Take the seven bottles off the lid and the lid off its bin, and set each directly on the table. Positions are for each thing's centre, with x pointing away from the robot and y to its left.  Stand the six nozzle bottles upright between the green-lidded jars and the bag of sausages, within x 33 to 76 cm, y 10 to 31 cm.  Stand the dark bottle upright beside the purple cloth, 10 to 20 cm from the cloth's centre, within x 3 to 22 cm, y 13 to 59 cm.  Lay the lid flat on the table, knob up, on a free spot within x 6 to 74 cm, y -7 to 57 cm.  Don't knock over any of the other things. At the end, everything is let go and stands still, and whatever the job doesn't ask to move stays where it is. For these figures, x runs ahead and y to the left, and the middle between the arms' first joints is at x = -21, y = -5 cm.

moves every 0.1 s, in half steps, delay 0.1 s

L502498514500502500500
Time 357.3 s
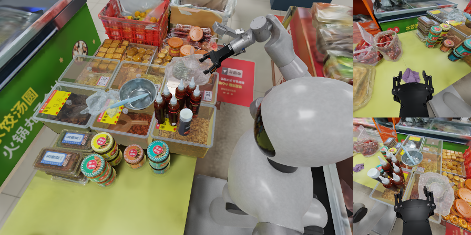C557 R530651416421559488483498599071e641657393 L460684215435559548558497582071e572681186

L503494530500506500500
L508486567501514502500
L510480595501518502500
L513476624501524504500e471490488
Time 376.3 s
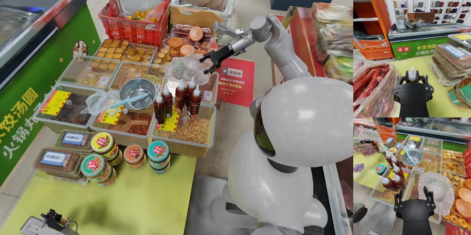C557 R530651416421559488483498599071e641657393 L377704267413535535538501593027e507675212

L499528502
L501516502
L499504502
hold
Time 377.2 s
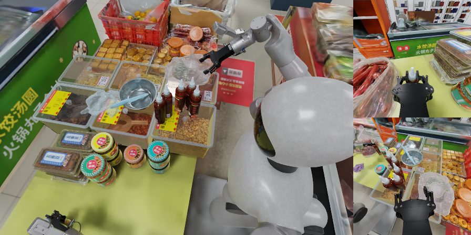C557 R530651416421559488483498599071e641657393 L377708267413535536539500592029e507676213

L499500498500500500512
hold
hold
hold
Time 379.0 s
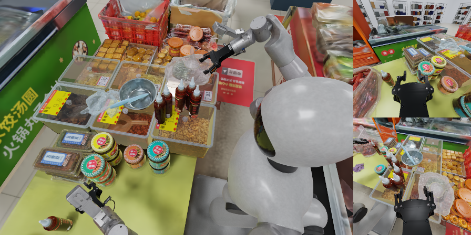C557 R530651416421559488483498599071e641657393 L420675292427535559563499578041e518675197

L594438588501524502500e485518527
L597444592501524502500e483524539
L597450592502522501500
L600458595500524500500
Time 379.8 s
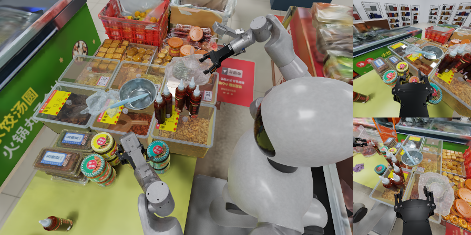C557 R530651416421559488483498599071e641657393 L460658330449535579584500554041e509680215

L607486597500524500500
L607488597501524502500
L606488595500524500500
L580496591500522500500e468476560
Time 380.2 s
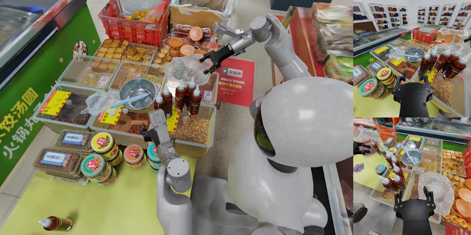C557 R530651416421559488483498599071e641657393 L481655349462534586592500540041e503679228

L552500587500520500500e466464548
L517508562498514501500
L503506545500508500500
L494508521
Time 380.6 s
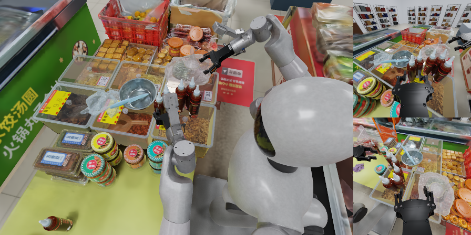C557 R530651416421559488483498599071e641657393 L486655362471534590595500531041e498675236

L500504508e493488498
Le494488494
L499504498
L499506498
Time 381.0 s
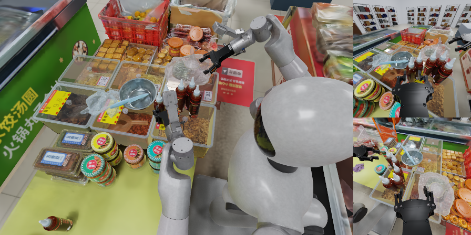C557 R530651416421559488483498599071e641657393 L487655363472534590595500530041e498673237

L499504498
L499504498
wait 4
L497502509
L494504521
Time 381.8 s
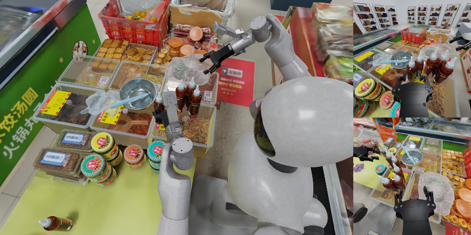C557 R530651416421559488483498599071e641657393 L486656363471534589595500531041e497673237

L490506535
L488508543
L487508546e491484532
L487508548e491482532
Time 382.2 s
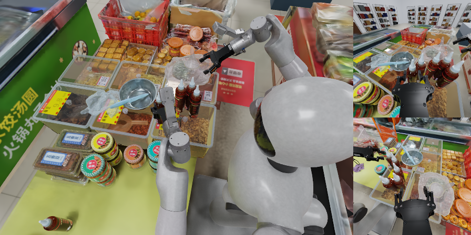C557 R530651416421559488483498599071e641657393 L484658371471534590595499531041e497672242

L489506539
L492506530
L496502516500502500473
L500498506500502500473
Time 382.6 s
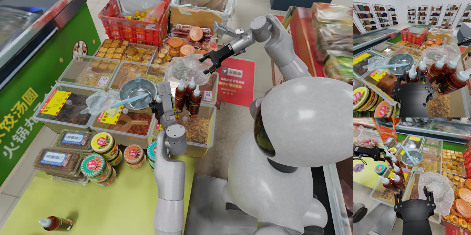C557 R530651416421559488483498599071e641657393 L482660377472534590595499530033e496670246

L501496502501500502482
L501496502501500502489
L501498502500500500489
L501498502500500500489
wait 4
L501484498
L501470496
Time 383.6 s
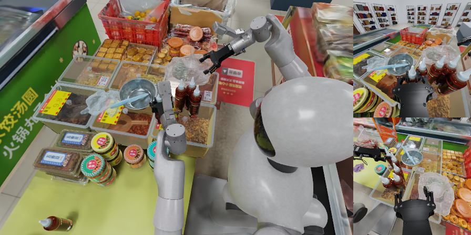C557 R530651416421559488483498599071e641657393 L482660377472535589595500530027e495669247

L498442486
L496424480
L476438457503494503490
L459466435503488503490
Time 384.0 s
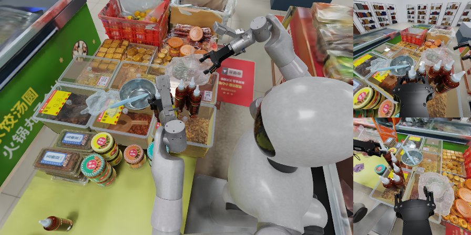C557 R530651416421559488483498599071e641657393 L480648371470535589595500532027e494666242

L437488404500482500490e500494418
L426496387500480500490e507494400
L417494377501478502490
L421496378502478501490
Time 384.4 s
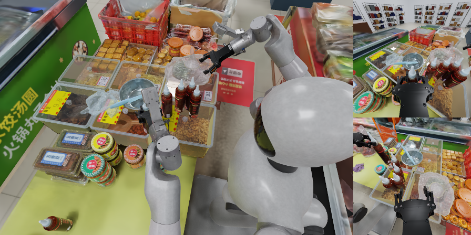C557 R530651416421559488483498599071e641657393 L467647351459535584590500543027e496665229

L423498377502478501490
L421498378500478500490
L417500379500478500490
L416504381500478500490
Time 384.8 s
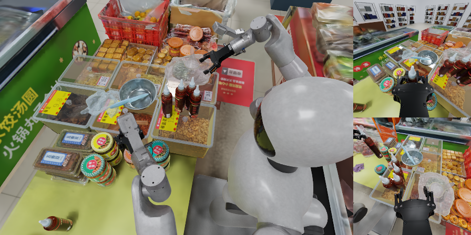C557 R530651416421559488483498599071e641657393 L451648327448535578583500556026e502665211

L407516388500476500490
L399526395500476500490
L395544411500476500490
L390554421500476500490
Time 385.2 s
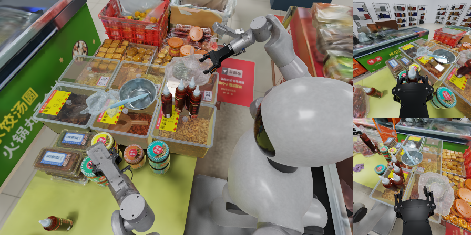C557 R530651416421559488483498599071e641657393 L431652307435534568573501569026e508664201

L390570441501478498490
L387578453502478499490
L391584466499480498490
L394586474499480498490e483534547
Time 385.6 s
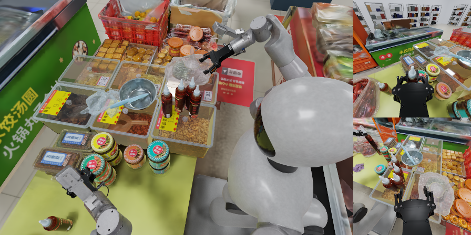C557 R530651416421559488483498599071e641657393 L408668296425534557561500579026e508667203

L392584476500480500490e480536558
L393584478504480499490
L410586479501482498490
L428588484499486498490
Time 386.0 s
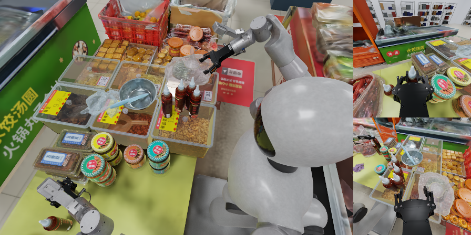C557 R530651416421559488483498599071e641657393 L387686291418535545549500587026e505672213

L460588493500494500490
L485592498
L498578501
L500562500e510526520
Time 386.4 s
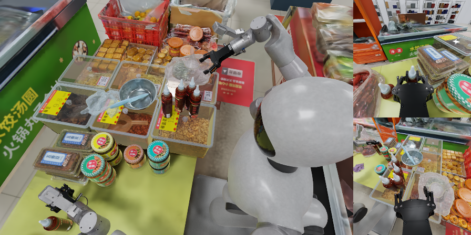C557 R530651416421559488483498599071e641657393 L382703290417535543546501589026e504676219

L501534502e508520514
L500522500
L500506500
hold
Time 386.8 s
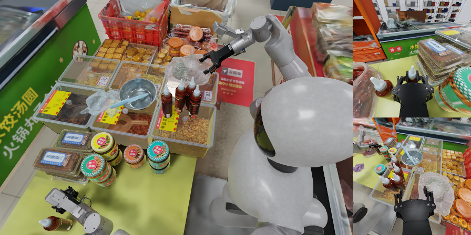C557 R530651416421559488483498599071e641657393 L382708290417535543546500589026e505679221

hold
hold
L500498500500500500516
L500498500500500500516
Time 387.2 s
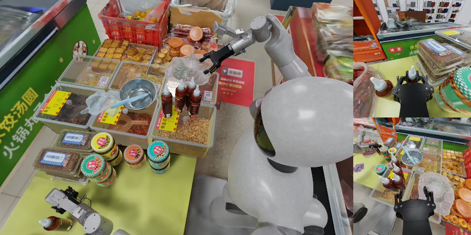C557 R530651416421559488483498599071e641657393 L382708290417535543546500589028e505679221

L500500500500500500513
hold
hold
hold
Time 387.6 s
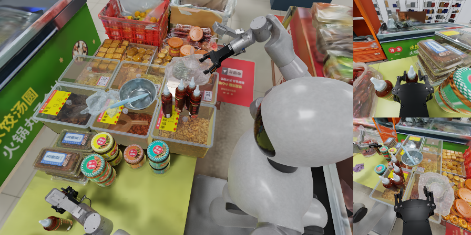C557 R530651416421559488483498599071e641657393 L382708290417535543546500589041e505679221

hold
L511494495
L520486490
L543466476
L561452467
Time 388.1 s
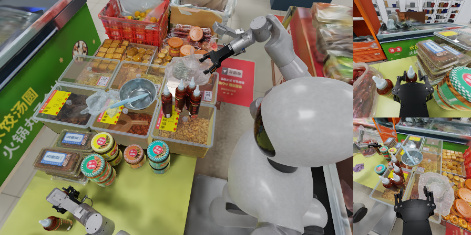C557 R530651416421559488483498599071e641657393 L386704289417535543546500589041e507679216

L570438491501506502500
L572432518500514500500
L576420544500520500500
L576410552501520502500e508496485
